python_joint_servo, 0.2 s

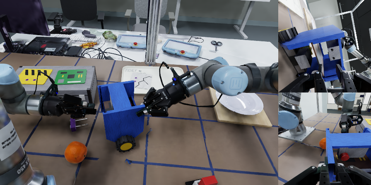R joints 96 -75 114 -103 -31 -119, 406 35 179, -31 83 -46, 94 35 -1, 13. L joints -57 -113 -120 -124 31 102, 424 211 153, 4 -100 -3, -23 -4 97, 36. Camera -30 24 642, 76 3 -65, 7 -100 4
right.servo_j([1.676, -1.316, 1.984, -1.805, -0.537, -2.081])
right.gripper.move(0.013)
left.servo_j([-1.003, -1.965, -2.088, -2.172, 0.539, 1.778])
left.gripper.move(0.036)

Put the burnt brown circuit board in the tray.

right.gripper.move(0.000)
left.servo_j([-0.991, -2.044, -2.129, -2.129, 0.518, 1.607])
